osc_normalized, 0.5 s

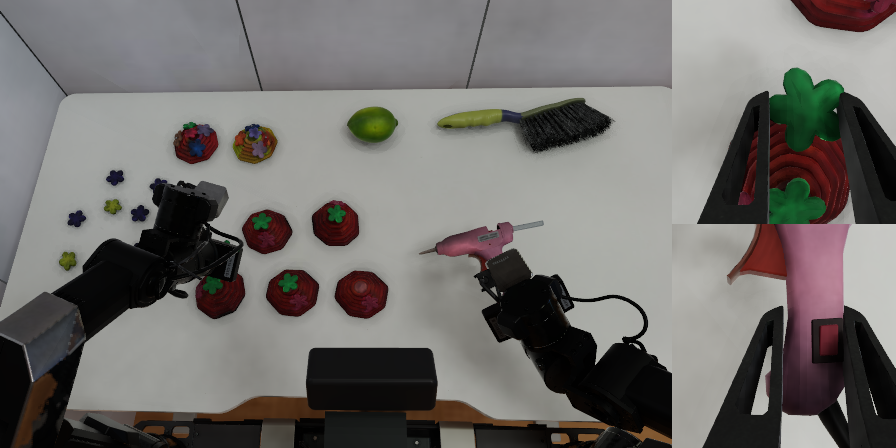R 240 -201 103, 77 10 -63, 37 -87 32, 24. L 298 221 77, 47 -15 -87, -30 -96 0, 28. Camera -13 -1 846, 42 6 -91, 2 -100 -5

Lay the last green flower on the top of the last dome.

[0.018, -0.337, -0.140, 0.242, 0.105, -0.311, 1.00, -0.037, -0.402, 0.060, 0.005, 0.000, -0.206, 0.80]
